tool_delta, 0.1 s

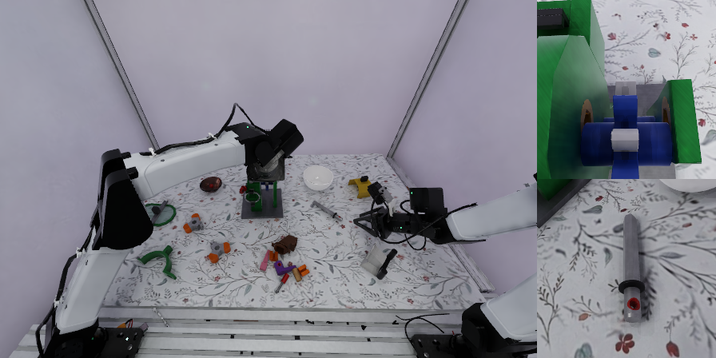R 287 538 398, -67 53 52, 72 27 65, 44. L -15 409 481, -2 76 65, 100 2 0, 10. Camera 598, -1 67 74, 100 2 0

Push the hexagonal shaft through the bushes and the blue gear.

R500500500500500500501 L515503495498510494490
